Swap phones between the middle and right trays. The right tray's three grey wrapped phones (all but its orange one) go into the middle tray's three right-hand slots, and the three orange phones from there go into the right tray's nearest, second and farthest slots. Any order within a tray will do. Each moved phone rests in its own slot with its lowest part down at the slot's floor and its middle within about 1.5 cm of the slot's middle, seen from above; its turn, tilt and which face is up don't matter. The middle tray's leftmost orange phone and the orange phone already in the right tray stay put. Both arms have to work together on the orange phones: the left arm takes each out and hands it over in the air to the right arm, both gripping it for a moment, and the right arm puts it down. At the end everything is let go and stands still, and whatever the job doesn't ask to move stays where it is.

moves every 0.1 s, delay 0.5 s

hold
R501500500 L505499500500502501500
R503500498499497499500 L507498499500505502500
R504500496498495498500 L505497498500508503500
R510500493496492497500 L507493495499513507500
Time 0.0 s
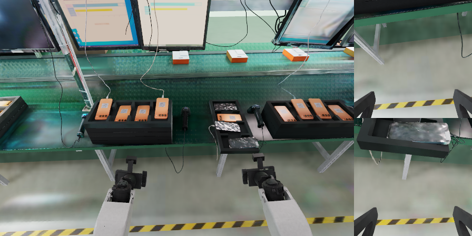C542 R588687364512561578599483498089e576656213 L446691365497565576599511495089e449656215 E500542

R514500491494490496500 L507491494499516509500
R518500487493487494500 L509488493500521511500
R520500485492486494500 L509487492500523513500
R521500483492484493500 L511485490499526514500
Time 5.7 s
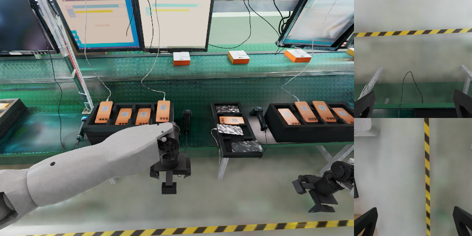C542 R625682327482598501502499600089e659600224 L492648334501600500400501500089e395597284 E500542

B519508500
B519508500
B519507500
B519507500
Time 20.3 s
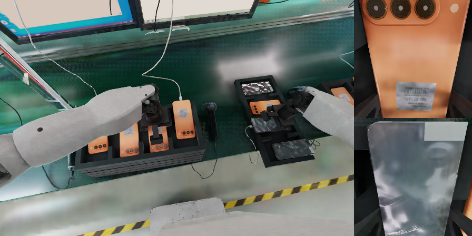C563 R608697338483598496485502599075e653605245 L475667322500600499401500483075e388594260 E491563

R494471502502497499490 L499467500498496493490
R490475501502495499490 L494472498496493489490e483480492
R477477498501490500490 L485478493492488484490e475480479
R467476498502486500490 L479478492490485481490
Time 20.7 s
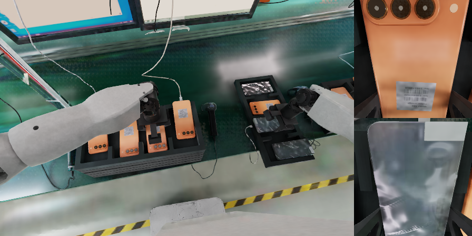C563 R609690336483598495484502599075e656601244 L473661321498600497401497483075e387592260 E491563

R454470498503480501490 L477479489488482478490
R446466496502477501490 L476483486486482477490
R439462496503475501490 L476485484486482476490
R436460498504474502490 L476484485486481476490
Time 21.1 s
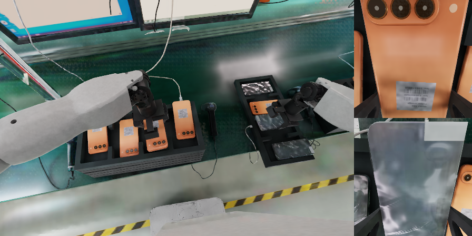C563 R606680335485599494477503597075e658597245 L473652319513599491404510474075e381587256 E491563

R436460497503474502490 L476482486486481476490
R437461497503474501490 L477481486486481476490
R439463498504476502490e478505536 L478481486487481476490
R440465498503477503490e479499538 L478481487487481476490
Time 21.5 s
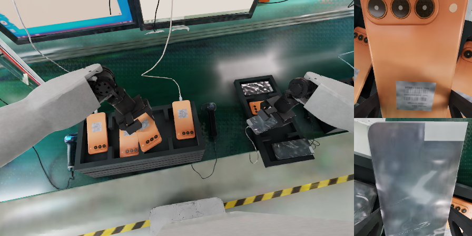C563 R590671331488599490453503588075e656598249 L466645315543588481418529451075e372582244 E491563

R444469498503479501490e476498540 L477481487487481476490
R442469500504479501490e470501542 L477481487487481476490
R434475498504480502490e463505543 L478482487486482476490
R430482496503481502490e458507542 L478481487486482476490
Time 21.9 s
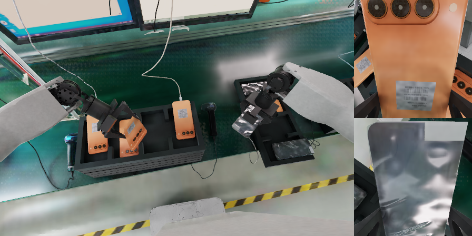C563 R564657327491599488422501563075e647603260 L456638308577560481450540423075e364577226 E491563

R429489495502483502490 L481483489488483479490
R430492497502485502490 L482484490490485481490e497492473
R428495496502486502490e447502540 L489487493494490487490e498496482
R424497492501484501490e444495543 L493488495496492489490
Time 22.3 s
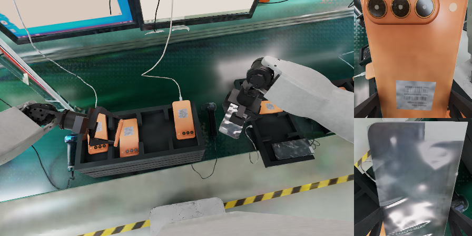C563 R546649325495599487409501542075e638604272 L448631303596528495485533407075e360572213 E491563

R419494493502483501490e438492544 L498495495497496493490
R415490497503483502490e431491542 L501495499499499497490
R416491495503483503490e430489538 L502494503
R419493492502483502490e431486533 L501491506
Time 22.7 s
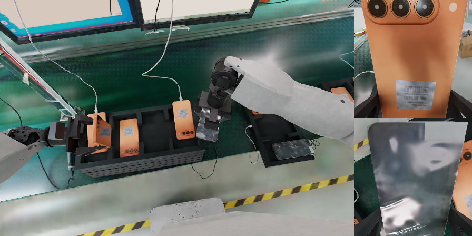C563 R521649321498599487402501522075e620608286 L440626299599507511510520403075e359569204 E491563

R431495493501486501490e440483528 L501492505
R442495495501488502490e449481524 L501492505
R461498499502492502490 L502494504
R476502501502496502490 L501496502
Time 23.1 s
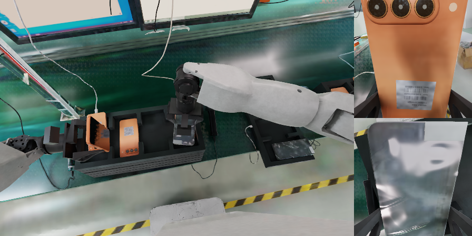C563 R500649319501599488400501505075e603606297 L440627296599502513513515402075e359569201 E491563

R492512502e494484510 L500497501
R497517501e499480512 L500498501
R499507504
R496495510
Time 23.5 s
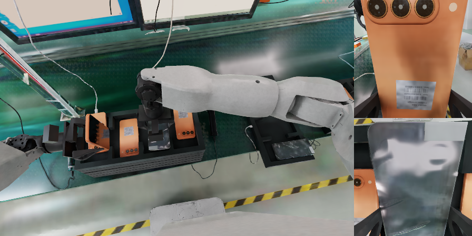C563 R474649314501599489401499486075e583601306 L440626298599501514514516402075e359569202 E491563

R497496506e499487507
R498499501e500489506
R499496503
R497495504
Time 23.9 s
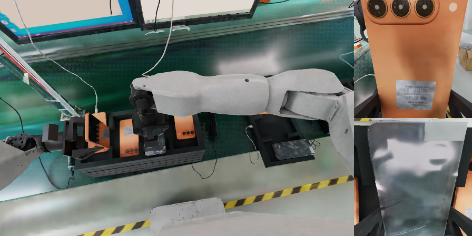C563 R474656313503599488401501483075e580597309 L440625298599500514514516402075e359568202 E491563

R498496503
R499499501
hold
hold
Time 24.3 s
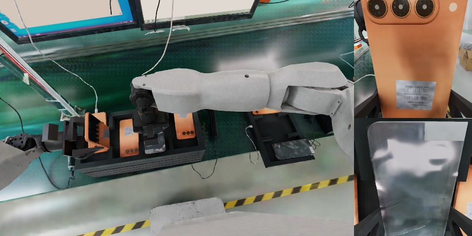C563 R473656314502599489401500484075e580594311 L440625298599500514514516402075e359568202 E491563

hold
hold
hold
R501502502
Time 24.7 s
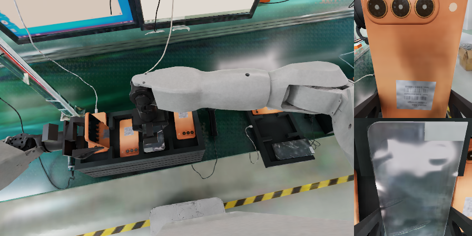C563 R473655315501599489401500485075e580594311 L440625298599500514514516402075e359568202 E491563

R503504505
R503508505
R502512504e498495503
R500515504e496496503
R500513506
R499511507501499500490
R498512503502499500490
R498514498505499500490
R499514497508499501490
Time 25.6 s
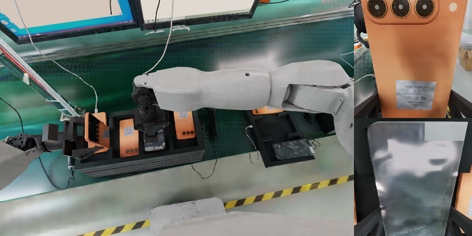C563 R474659317501599490401500486075e581593311 L440625298599500514514516402075e359568202 E491563

R499510497505499501490e503513493
R500507497502500501490e502515492
R500506497
R501505495
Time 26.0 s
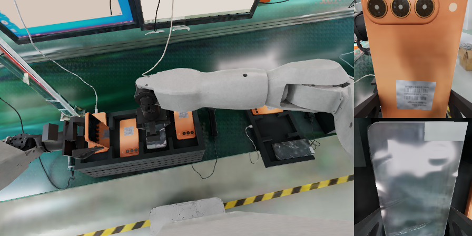C563 R474662321501600493401500486075e580593311 L440625298599500514514516402075e359568202 E491563

R501502497
hold
hold
hold
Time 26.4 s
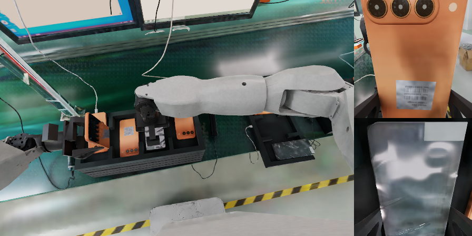C563 R473666320499600501401499485075e580597310 L440625298599500514514516402075e359568202 E491563

R500501499499500499515
R500500499499500500515
R500500500500500500514
hold
R500497499
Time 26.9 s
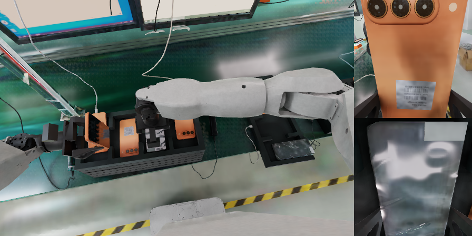C563 R473666319499600500401499485075e580598309 L440625298599500514514516402075e359568202 E491563

R500494500
R500480500
R500466501
R499461503500500501500
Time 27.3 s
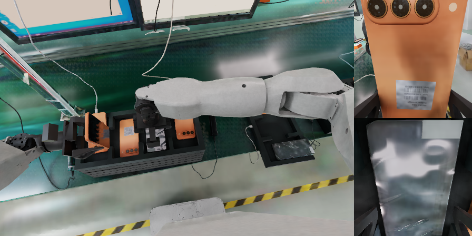C563 R473666319500600500401500485089e580597309 L440625298599500514514516402075e359568202 E491563

R501465504500501502500
R505479500496504504500
R508488498493507506500
R512490497489511510500e530494497 L505500501
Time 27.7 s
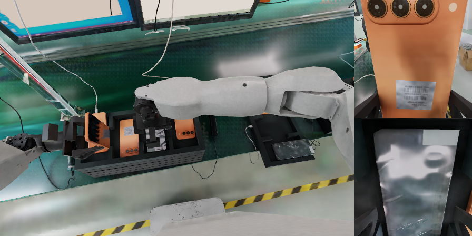C563 R473660318500600499401500484089e581596310 L440625298599500514514516402075e359568202 E491563

R515490494484514512500e538498493 L510500502
R520485495481517515500 L523500503
R520481497480519518500 L534499505
R524486492477519518500 L546498506
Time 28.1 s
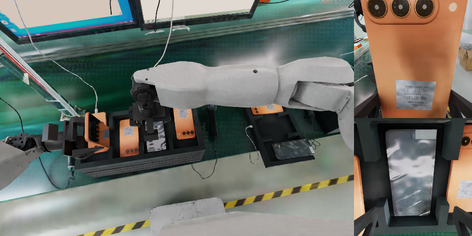C563 R473647319494600495401493488089e586592311 L440625298599500514514516402075e359569202 E491563

R526490489476519517500 L551498507e508527512
R524488490476520518500 L552497507e510530513
R523486490477520518500 L555501506e511532514
R524487491477520518500 L558507499
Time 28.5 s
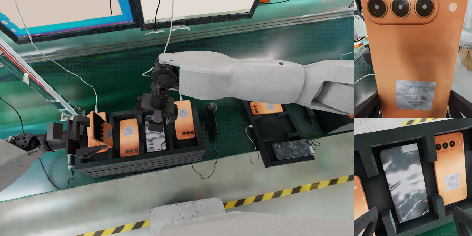C563 R477638317467591474406470514089e601593306 L446625300599502516515516403075e359571203 E491563

R524488490476519518500 L554505499
R523488489476518518500 L542501503
R521489489478517516500e533512456 L534499503
R515495491486511510500e521509469 L519498502
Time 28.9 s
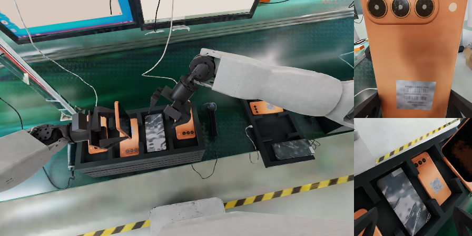C563 R484630313435565460425456550089e620598294 L464622306598502517517519403075e362579209 E491563

R514492492485512512500e521506468 L510500500
R514486490481514516500 L506501499
R513488489482513515500 L504502499
R513495491485511511500 L503501498
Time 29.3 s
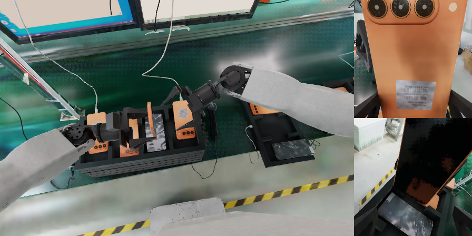C563 R492623311413534465453462580089e634602279 L482624306599501515515516402075e366588214 E491563

R502496492490508507500 L502501498
R494495493494505505500 L502501498
R492498494497501503500 L502501498
R493499497 L502501498
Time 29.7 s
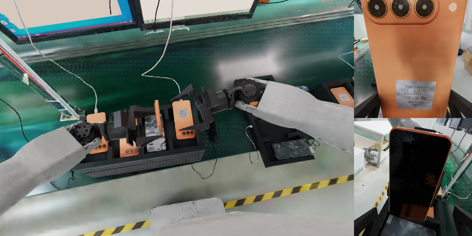C563 R497616309403508477476475594089e642604267 L484624306599501515515516402075e367590216 E491563

R496500499 L502501499
hold
hold
hold
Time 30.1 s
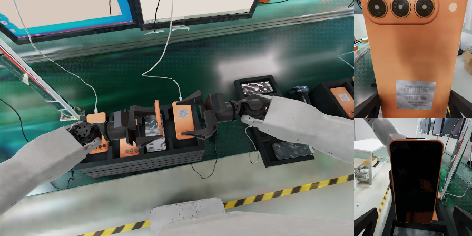C563 R497615306401499485485483597089e645605261 L484624306599501515515516402075e367590216 E491563

hold
R497501500
R493501499
R485502498499500502500
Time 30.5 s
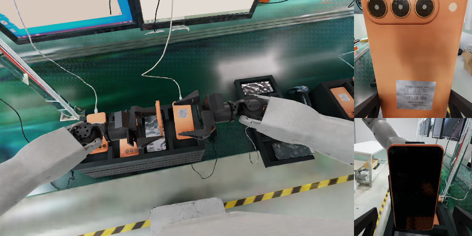C563 R495615306401498484485483597089e643607262 L485624306599501515514516402075e367590216 E491563

R479504496
R476503496499500502500
R477500495
R483499497
R488499498
R494499500
hold
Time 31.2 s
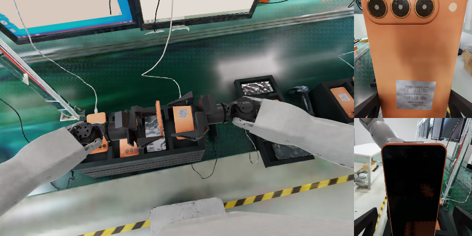C563 R489616305401495484485484598089e639611263 L485624306599501515514516402075e367590216 E491563

hold
hold
hold
hold
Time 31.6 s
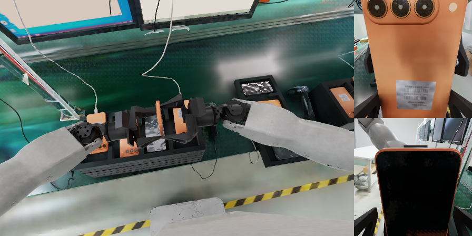C563 R483615304401493484485484598089e635614264 L485624306599501515514516402075e367590216 E491563

R501501500500500500460
R501501500500500500460
R500501500500500500460
R500500500500500500460
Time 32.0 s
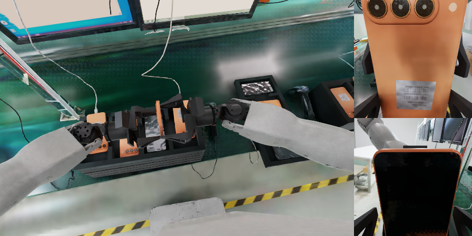C563 R483615304401494484485484598089e634614265 L485624306599501515514516402075e367590216 E491563

R500500500500500500460
R500501500
hold
hold
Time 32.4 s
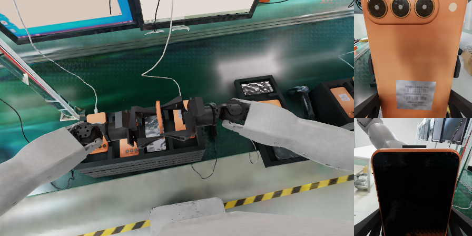C563 R483615304401494484486484598075e635614265 L485624306599501514514516402075e367590216 E491563

hold
R501500500 L500500500501500500516
L500500500501500500516
L499500500500500500514
R500498499 L500502498
R502496499 L495502497
R505496500 L490502497
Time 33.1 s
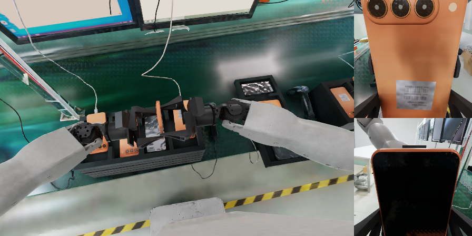C563 R483615304401494484486484598075e635614265 L485624306599501514514516402075e367590216 E491563

R515496502 L491502499500500501500
R524498504 L493503500501500502500
R527500506501500499490 L498504503503503506500
R525503505 L502504505505505509500
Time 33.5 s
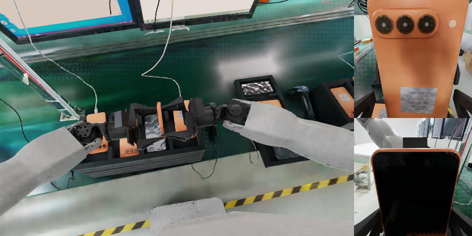C563 R484617304401496485486485598075e636613264 L485623306599500515514517402089e367590216 E491563

R526503505501501495490 L505504512509508513500
R528504507501501492490 L508504515512511517500
R539507510501501486490 L512505520514513521500
R550511516501502483490 L513503523516514522500
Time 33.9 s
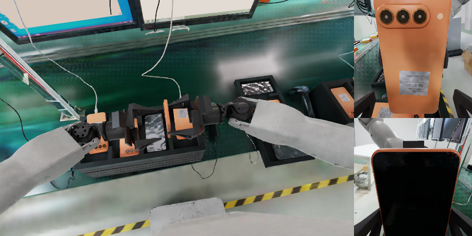C563 R491616306401496485486484598075e640610263 L483624305599503513512519402089e367589217 E491563

R561511522502502479490e533458487 L514503524517515523500
R566511524503502478490e531457485 L514504524516516524500
R567514520503503477490 L514504524516516524500
R567517517502502477490 L515505523516516524500e523503544
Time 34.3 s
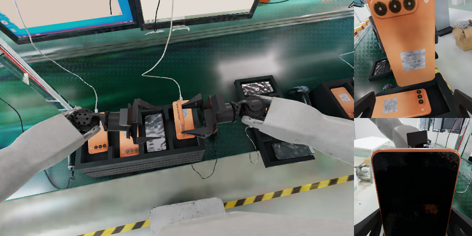C563 R502620307401507485484486598075e649601260 L485627310596526500491533406089e369590225 E491563

R564516518502502478490 L515504522517516524500e525502544
R560514521503503480490 L516505522516515524500
R556519520502503480490 L516503523516515524500
R554523517501502481490 L515503523516516524500
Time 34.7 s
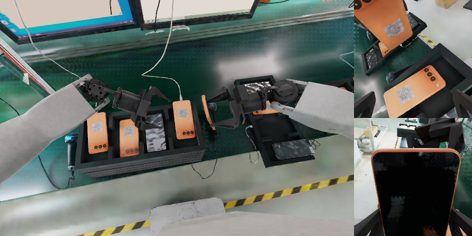C563 R526626315408536488482488598075e660586255 L488630319580559491457545422089e375590241 E491563

R551529515501502482490 L516503523516516524500
R551534514501502481490 L515504523516516524500
R552539513501502481490 L515505521515516522500
R552541514502502481490 L515506520514515521500
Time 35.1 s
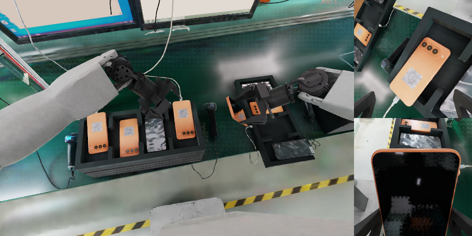C563 R551634321423563491481492598075e666573251 L493633328551585493427539445089e385590258 E491563

R553542515502503480490 L511513516512512518500
R554543514501503480490 L510519513510510515500
R552542513501502481490 L507522507506506509500
R548541513501502481490e494518502 L503524504503503506500
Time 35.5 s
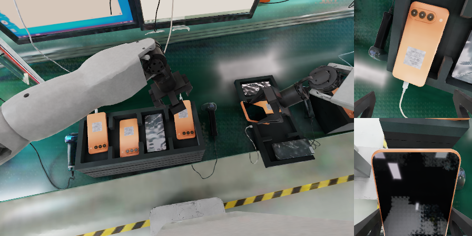C563 R571648326441581493481495598075e668570249 L497636336519598506407520470089e396587273 E491563

R540535511501502484490e494519502 L500520502501501503500e505501503
R534532509501502487490 L499516501e502501501
R525531500499502490490 L499509499
R518525500499502493490 L499502501
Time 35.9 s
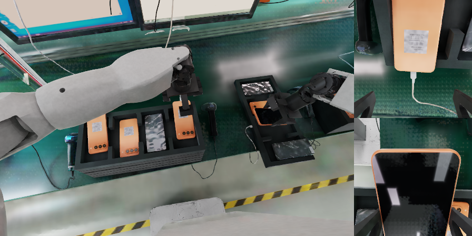C563 R594665331467594496482497598075e667572249 L502642342500598519401502486089e404586281 E491563

R508520503500501497490
R504521503
R501520502
R500519501
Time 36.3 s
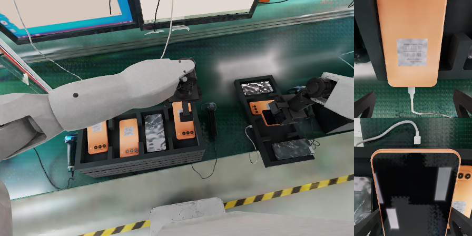C563 R608677336486599499484499599075e665578251 L500649342496598519401499487089e406587282 E491563

R500513500
R500508500
R501503501
hold
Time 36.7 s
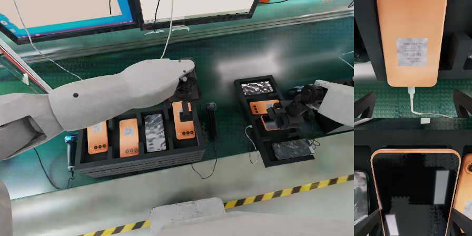C563 R610685336488599498485500599075e663582252 L500649342497598519401499487089e406587282 E491563

R502500501
R502500501
hold
hold
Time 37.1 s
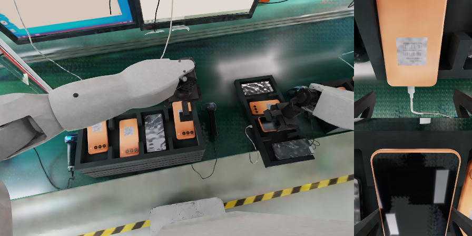C563 R609689336488599498485500599075e662584252 L500649342497598519401499487089e406587282 E491563

hold
hold
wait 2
R500502500
R501504500500500501490
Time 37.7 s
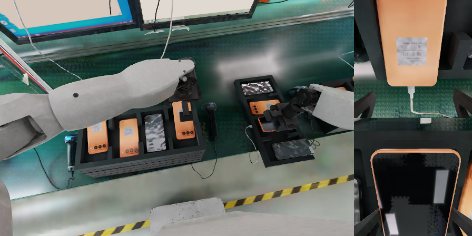C563 R609689336488599498485500599075e662585252 L500649342497598519401499487089e406587282 E491563

R501508500
R501512500
R502514499
R502515499
R503515498
R503515499500500499490
R501515499500500495490
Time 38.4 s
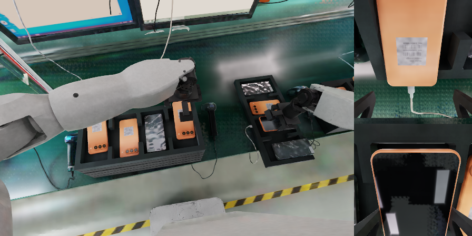C563 R611690337488599499485499599075e662585252 L500649342497598519401499487089e406587282 E491563

R499515498500500492490
R499511498501501493490
R499507498500501496490
R499502500
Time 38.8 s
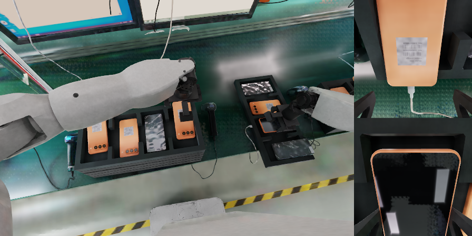C563 R613695337488599499485499599075e660588253 L500649342497598519401499487089e406587282 E491563

R498501500
hold
hold
R500500500500500499515
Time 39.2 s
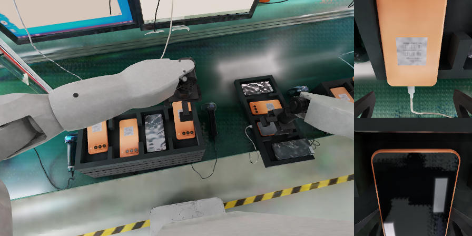C563 R613701336496600499484500599075e658591253 L500649342497598519401499487089e406587282 E491563

R501500500500500499515
R500500500500500499514
hold
R499497499
R500494499
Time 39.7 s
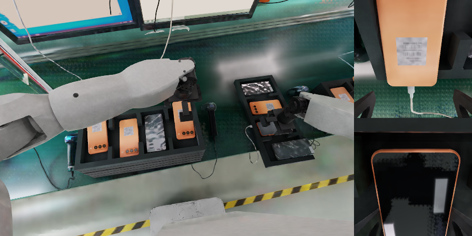C563 R613701336496600499484500599076e658591254 L500649342497598519401499487089e406587282 E491563

R499479500
R500467499
R504463500
R507466501
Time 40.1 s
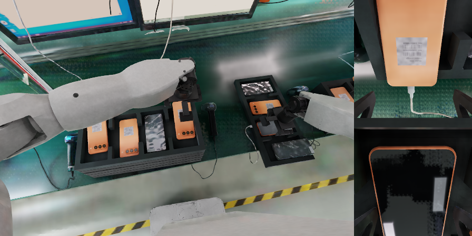C563 R613700336497600500484500599089e659590254 L500649342497598519401499487089e406587282 E491563

R513479489501501497500
R518489480500501496500
R526493471500501494500
R532495463500501493500
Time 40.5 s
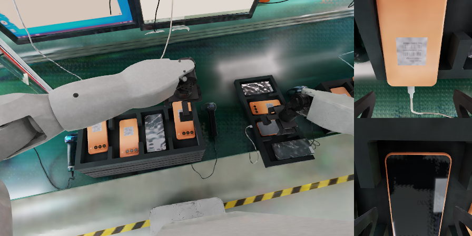C563 R612690336497600499484500599089e661585252 L500649342497598519401499487089e406587282 E491563

R537494457500501492500
R539492457500501491500
R535493461500501492500
R531494466501501493500
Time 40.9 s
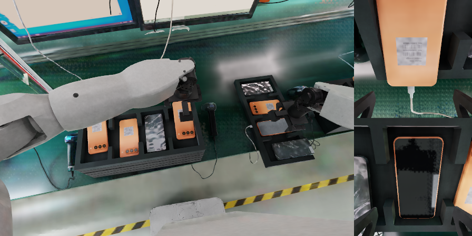C563 R617682332501600502485498599089e666576248 L500649342497598519401499487089e406587282 E491563

R522500475500501495500
R515506481499500497500
R505513490
R502517494
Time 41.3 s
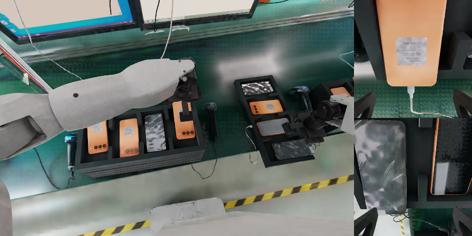C563 R631679317512599503486499599089e671564241 L500649342497598519401499487089e406587282 E491563

R500514497
R499509498
R500505498
R501503499
